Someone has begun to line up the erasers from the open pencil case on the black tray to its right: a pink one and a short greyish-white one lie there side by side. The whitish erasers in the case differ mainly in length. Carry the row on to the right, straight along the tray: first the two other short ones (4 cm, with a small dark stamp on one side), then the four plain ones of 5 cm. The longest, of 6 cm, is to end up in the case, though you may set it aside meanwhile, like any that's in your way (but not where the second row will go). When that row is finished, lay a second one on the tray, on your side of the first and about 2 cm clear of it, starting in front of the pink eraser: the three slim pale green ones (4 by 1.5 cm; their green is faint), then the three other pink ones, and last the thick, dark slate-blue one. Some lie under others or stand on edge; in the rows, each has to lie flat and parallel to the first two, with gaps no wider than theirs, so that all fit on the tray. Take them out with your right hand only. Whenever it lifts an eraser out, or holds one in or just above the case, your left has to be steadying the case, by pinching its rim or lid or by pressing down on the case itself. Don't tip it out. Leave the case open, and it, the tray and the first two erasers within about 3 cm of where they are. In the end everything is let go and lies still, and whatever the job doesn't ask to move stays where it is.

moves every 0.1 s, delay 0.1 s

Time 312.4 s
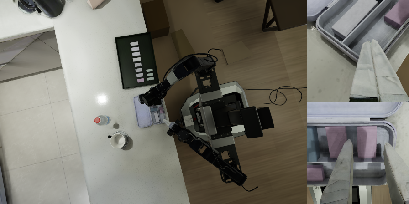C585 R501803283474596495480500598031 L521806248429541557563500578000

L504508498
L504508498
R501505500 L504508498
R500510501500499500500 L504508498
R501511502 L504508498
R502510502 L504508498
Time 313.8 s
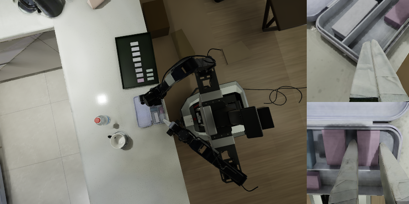C585 R501808283474596494479500598021 L521806248429541557563500578000

R499489501500500499504 L504508498
R496477499 L504508498
R495475512 L504508498
R492477525499501502500 L504508498
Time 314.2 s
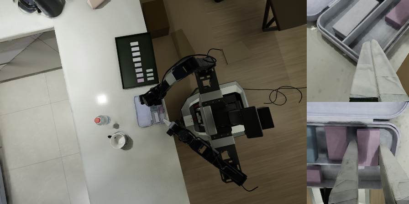C585 R501804283476597494477500597021 L521806248429541557563500578000

R494483534500503501500 L504508498
R498491537501503500500 L504508498
R498496538 L504508498
R498499541500503500500 L504508498
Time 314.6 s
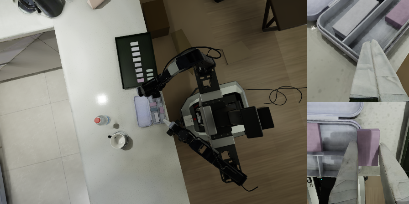C585 R499798295474596495478500598021 L521806248429541557563500578000

R498499529499503500500 L504508498
R499499529 L504508498
R498500532500502500500 L504508498
R497500540501504500500 L504508498
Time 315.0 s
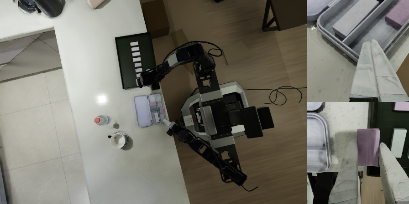C585 R499798307475597494479500598021 L521806248429541557563500578000

R498500529 L504508498
R497500528 L504508498
R497501532499501500500 L504508498
R496502538500504500500 L504508498
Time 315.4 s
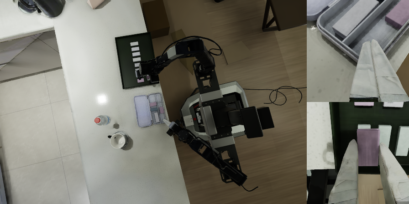C585 R498798319475597495480500598021 L521806248429541557563500578000

R497502528500504500500 L504508498
R498504521 L504508498
R498505519 L504508498
R498506520 L504508498
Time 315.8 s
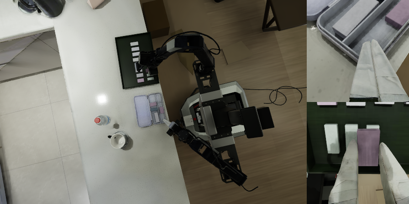C585 R496799329474596495483500598021 L521806248429541557563500578000

R499505516 L504508498
R499504512 L504508498
R499502507 L504508498
R499503506 L504508498
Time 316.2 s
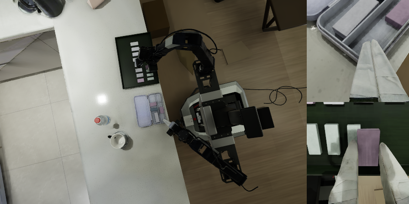C585 R496801335474597496483500599021 L521806248429541557563500578000

R499504506 L504508498
R499505507500502500500 L504508498
R500506507 L504508498
R500506507 L504508498
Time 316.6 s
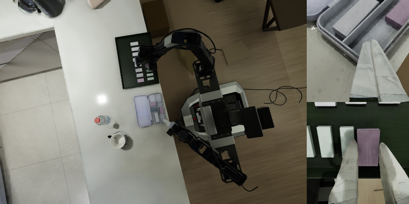C585 R495802337474596496484500599021 L521806248429541557563500578000

R501505505 L504508498
R501502502 L504508498
L504508498
L504508498
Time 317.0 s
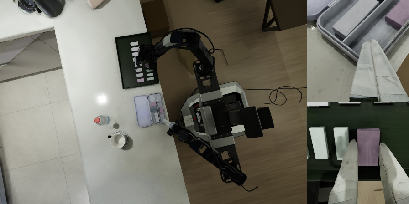C585 R496804338474597496485500599021 L521806248429541557563500578000

L504508498
L504508498
L504508498
L504508498
L504508498
R500505500 L504508498
R499509499 L504508498
R501510499 L504508498
R501509499 L504508498
R500506499 L504508498
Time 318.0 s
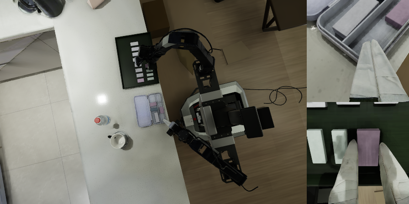C585 R495806338474596496485500599021 L521806248429541557563500578000

R500505499 L504508498
R501503500501500500514 L504508498
R501502500501500500506 L504508498
L504508498
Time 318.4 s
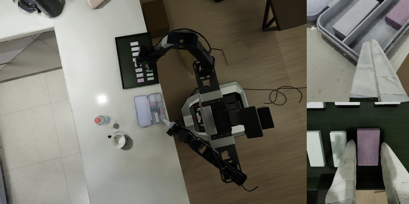C585 R495808338474596496485500599027 L521806248429541557563500578000

L504508498
L504508498
L504508498
L504508498
R498488500 L504508498
R496475500 L504508498
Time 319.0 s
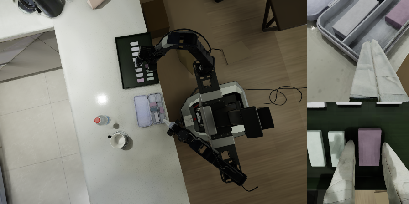C585 R496808337475597496484500599027 L521806248429541557563500578000

R496474486500500501509 L504508498
R497478473500499502509 L504508498
R503486466500497500505 L504508498
R505492466 L504508498
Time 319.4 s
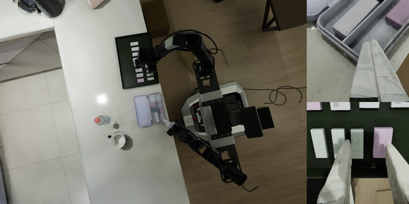C585 R495799331474596495484501599035 L521806248429541557563500578000

R505496465 L504508498
R507498463501498501500 L504508498
R505498477 L504508498
R505499477501498500494 L504508498
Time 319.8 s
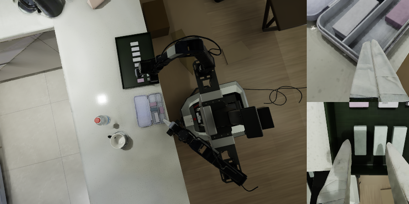C585 R498799317475597495482501598035 L521806248429541557563500578000

R504499472501500500494 L504508498
R506499462 L504508498
R503498476 L504508498
R503499477 L504508498
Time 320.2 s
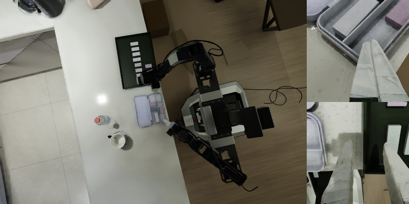C585 R500798306474596495481501598030 L521806248429541557563500578000

R503500472500500500500 L504508498
R504500462 L504508498
R504501462500497500500 L504508498
R503501463 L504508498
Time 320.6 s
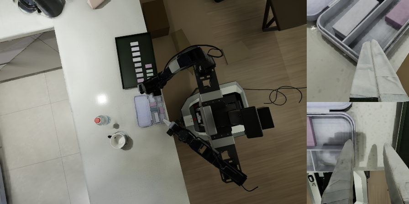C585 R501798294475597494481501598030 L521806248429541557563500578000

R503502467 L504508498
R502501479 L504508498
R501502483 L504508498
R500503485 L504508498
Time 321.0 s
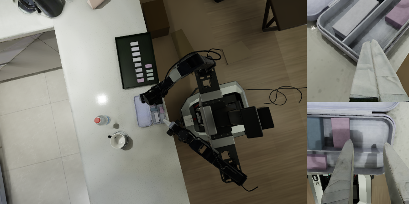C585 R503799283475597493479502598030 L521806248429541557563500578000

R500504484501499501500 L504508498
R501503486 L504508498
R500502489 L504508498
R500503493 L504508498
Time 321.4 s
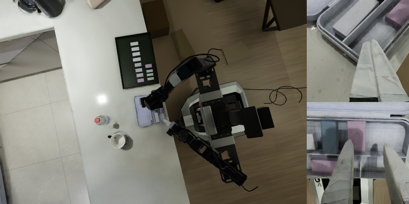C585 R503800277475597493478501598030 L521806248429541557563500578000

R500503494 L504508498
R500504495 L504508498
R499504494 L504508498
R499504494 L504508498
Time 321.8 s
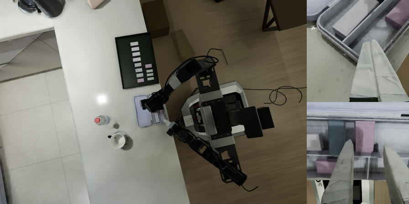C585 R504802275475597494478501598030 L521806248429541557563500578000

R498502497 L504508498
R498500499 L504508498
R497499500 L504508498
R498499500 L504508498
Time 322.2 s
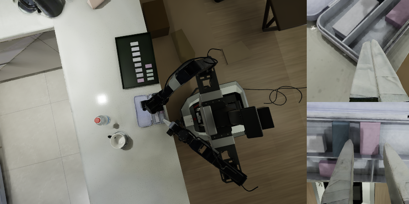C585 R504803274475597494478501598030 L521806248429541557563500578000

R498499501 L504508498
R498499501 L504508498
R498499501 L504508498
R498499501 L504508498
R498499501 L504508498
R498499501 L504508498
L504508498
L504508498
L504508498
R499505501500501500500 L504508498
R498510503500503500500 L504508498
R499513503 L504508498
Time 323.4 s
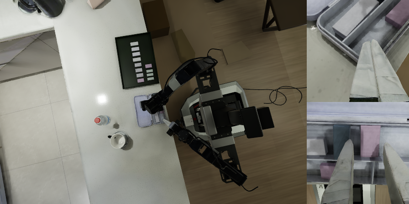C585 R503803273474596494479501598030 L521806248429541557563500578000

R501513504 L504508498
R501510502 L504508498
R502508501 L504508498
R502506501500500499485 L504508498
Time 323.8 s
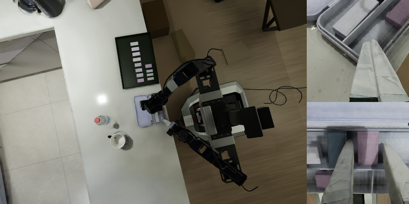C585 R502807274474596495481500598030 L521806248429541557563500578000

R502504501500500499485 L504508498
R502502500500500499492 L504508498
R501501500500500500494 L504508498
R501501500500500500494 L504508498
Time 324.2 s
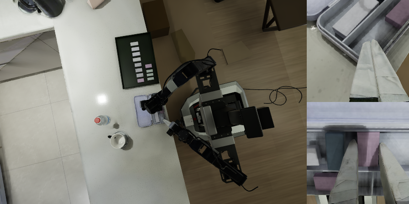C585 R503807274474596495481500598021 L521806248429541557563500578000

R501502501500500499494 L504508498
R499491499500500499504 L504508498
R498480498 L504508498
R496476510 L504508498
R494476523 L504508498
R496483527 L504508498
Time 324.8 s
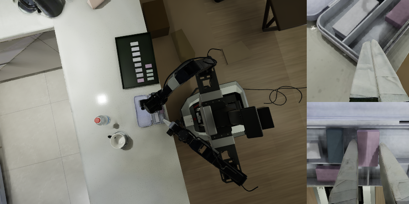C585 R501801276474596496481499598021 L521806248429541557563500578000

R500492531 L504508498
R501497533 L504508498
R500500538499501499500 L504508498
R500501524 L504508498
